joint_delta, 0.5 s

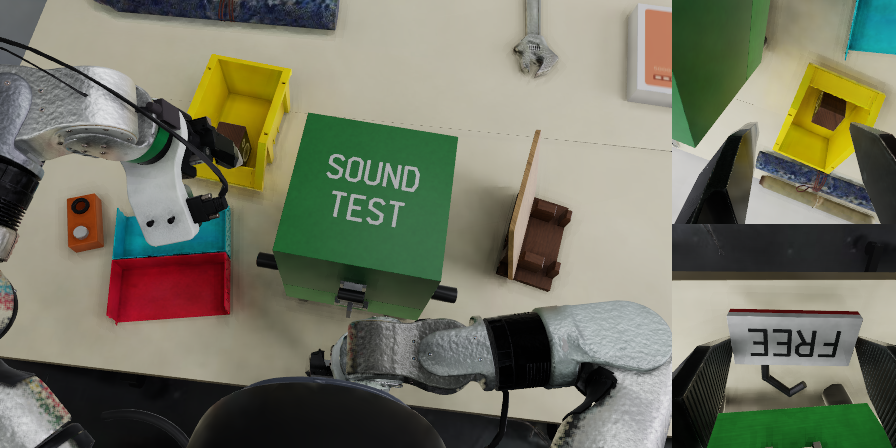R joints -84 -45 81 -38 -17 10 74, 168 -7 59, 1 16 -99, -2 99 16, 65. L joints -114 68 -89 34 -2 -65 -63, 339 158 205, 29 -24 -93, -15 94 -29, 50. Camera 81 -3 683, 40 4 -92, 11 -99 0

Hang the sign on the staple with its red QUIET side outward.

R545298248542675186223489 L549516470494084657401501
